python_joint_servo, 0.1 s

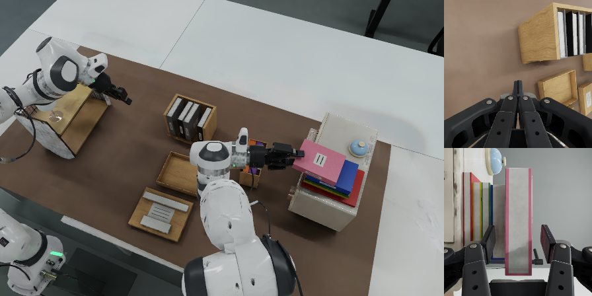R joints 40 9 -9 -122 -81 80 41, 550 -386 279, 34 -94 -1, 0 0 100, 54. L joints -16 -2 9 -120 -38 128 23, 591 290 201, 21 -50 -84, -14 -87 48, 1. Camera 5 -341 1189, 46 19 -87, 38 -93 0
right.servo_j([0.691, 0.153, -0.155, -2.123, -1.407, 1.405, 0.713])
right.gripper.move(0.054)
left.servo_j([-0.280, -0.039, 0.160, -2.098, -0.672, 2.229, 0.408])
left.gripper.move(0.001)

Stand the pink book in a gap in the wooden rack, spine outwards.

right.servo_j([0.699, 0.156, -0.159, -2.119, -1.407, 1.401, 0.711])
